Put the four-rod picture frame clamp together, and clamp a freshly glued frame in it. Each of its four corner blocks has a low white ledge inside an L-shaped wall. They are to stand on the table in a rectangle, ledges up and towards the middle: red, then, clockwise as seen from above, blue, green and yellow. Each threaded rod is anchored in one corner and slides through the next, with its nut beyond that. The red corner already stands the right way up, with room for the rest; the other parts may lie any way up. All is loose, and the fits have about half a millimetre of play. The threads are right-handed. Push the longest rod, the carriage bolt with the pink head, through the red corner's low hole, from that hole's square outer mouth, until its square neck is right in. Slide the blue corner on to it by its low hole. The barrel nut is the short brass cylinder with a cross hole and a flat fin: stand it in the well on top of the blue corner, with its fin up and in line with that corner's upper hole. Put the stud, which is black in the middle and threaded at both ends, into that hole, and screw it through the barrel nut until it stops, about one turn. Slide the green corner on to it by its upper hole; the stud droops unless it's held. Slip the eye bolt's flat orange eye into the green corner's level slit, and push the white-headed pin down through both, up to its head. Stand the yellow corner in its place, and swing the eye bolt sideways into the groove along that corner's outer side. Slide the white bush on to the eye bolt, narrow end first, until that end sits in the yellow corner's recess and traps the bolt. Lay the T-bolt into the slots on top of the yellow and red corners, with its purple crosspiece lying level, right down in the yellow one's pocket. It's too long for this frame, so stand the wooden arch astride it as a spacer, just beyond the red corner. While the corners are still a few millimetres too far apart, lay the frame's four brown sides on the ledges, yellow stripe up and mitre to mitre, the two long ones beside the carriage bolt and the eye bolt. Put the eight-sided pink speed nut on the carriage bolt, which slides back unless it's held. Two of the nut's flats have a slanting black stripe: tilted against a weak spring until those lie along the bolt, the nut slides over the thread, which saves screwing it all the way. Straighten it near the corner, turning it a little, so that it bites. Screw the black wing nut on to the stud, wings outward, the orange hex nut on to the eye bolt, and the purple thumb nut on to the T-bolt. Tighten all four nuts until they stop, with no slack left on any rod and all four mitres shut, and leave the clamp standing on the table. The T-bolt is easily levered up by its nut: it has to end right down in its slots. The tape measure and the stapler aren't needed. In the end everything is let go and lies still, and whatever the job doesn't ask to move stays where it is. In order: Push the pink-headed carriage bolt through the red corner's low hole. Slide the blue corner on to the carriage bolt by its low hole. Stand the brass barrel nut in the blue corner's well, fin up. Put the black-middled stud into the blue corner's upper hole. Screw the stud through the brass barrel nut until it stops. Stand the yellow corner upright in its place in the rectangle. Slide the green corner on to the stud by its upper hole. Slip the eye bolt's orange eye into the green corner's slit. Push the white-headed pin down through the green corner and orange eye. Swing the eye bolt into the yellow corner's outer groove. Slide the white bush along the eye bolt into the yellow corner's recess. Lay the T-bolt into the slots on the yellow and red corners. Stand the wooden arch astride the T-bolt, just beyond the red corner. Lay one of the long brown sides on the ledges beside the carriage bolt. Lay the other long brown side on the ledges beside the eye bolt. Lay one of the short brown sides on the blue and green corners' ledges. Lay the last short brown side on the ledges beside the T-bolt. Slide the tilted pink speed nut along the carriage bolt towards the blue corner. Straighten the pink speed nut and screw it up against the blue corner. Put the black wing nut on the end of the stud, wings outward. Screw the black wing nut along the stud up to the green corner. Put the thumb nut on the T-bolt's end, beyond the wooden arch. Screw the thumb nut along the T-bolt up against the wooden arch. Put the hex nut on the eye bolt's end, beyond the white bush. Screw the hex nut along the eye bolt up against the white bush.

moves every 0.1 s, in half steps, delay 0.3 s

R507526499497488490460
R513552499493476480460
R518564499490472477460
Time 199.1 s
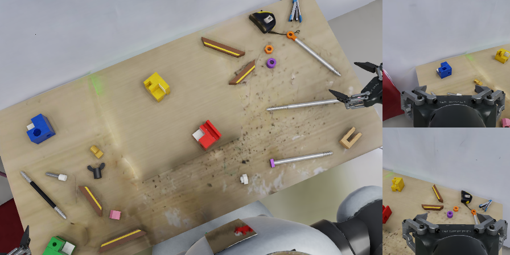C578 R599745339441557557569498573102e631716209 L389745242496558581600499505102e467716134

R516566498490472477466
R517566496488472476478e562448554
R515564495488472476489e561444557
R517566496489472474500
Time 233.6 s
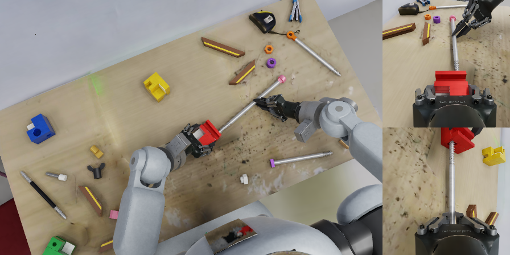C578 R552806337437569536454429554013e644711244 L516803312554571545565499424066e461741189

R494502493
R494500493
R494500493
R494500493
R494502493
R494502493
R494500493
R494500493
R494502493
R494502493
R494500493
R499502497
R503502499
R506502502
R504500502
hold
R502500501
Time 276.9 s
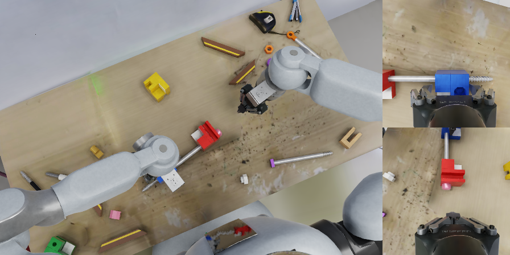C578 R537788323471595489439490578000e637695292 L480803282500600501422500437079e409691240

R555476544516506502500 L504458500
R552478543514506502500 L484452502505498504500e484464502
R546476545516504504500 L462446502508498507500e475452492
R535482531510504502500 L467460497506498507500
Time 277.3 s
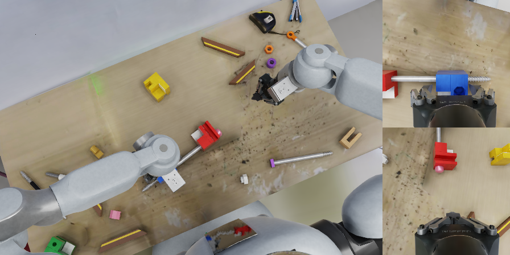C578 R548783334466594504443476579000e647683286 L481799282500600500422500437079e408689241

R519492512 L457490500509496510500
R503498503 L436508502514496514500
L426514502514494514500
L457508500508496507500
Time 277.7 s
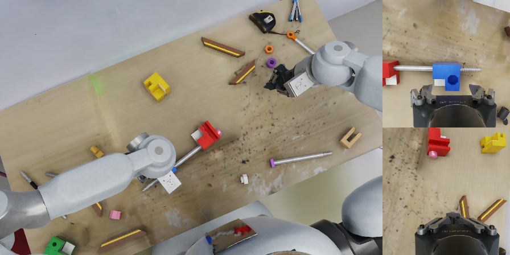C578 R556779341465593513446469578000e651675283 L475790283495600506424500435079e405683239

L456508501510496508500
L438510509514494512500e489486485
L427514505513492516500e488490482
L453508504509496510500
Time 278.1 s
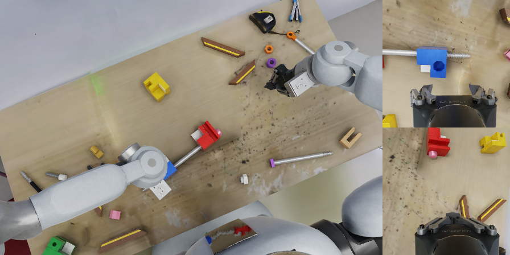C578 R556779341465593513446469578000e651675282 L463792285486598515426500433079e402681235

L452510500507496509500
L439510507513494512500
L438512503511494511500
L450512501507496509500
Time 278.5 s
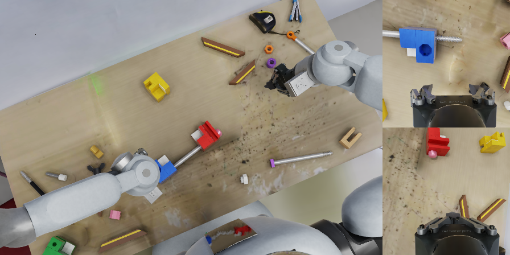C578 R556779341465593513446469578000e651675282 L452794287477595523428500430079e400680232

L472508499504498506500e496514479
L474506500504496506468e496518477
L473504502505496504468
L472502504505496504478
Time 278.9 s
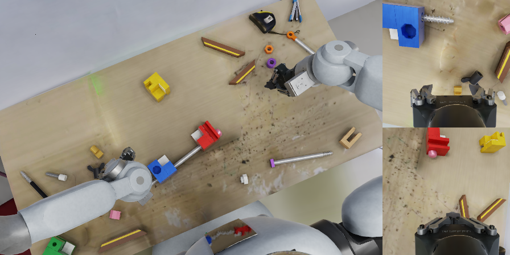C578 R556779341465593513446469578000e651675282 L442795289470591530430500428079e398680228

L475502503503498503495
L480504501500498504500
L481504499500498504500e498514484
L487502501503498503500e498516480
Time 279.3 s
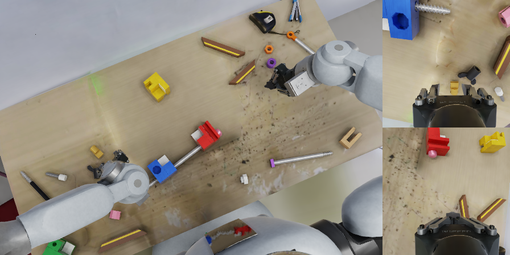C578 R556779341465593513446469578000e651675282 L438796290467589532432501427048e398682225

L486502497
L487502501
L484502502501498503500
L487502499
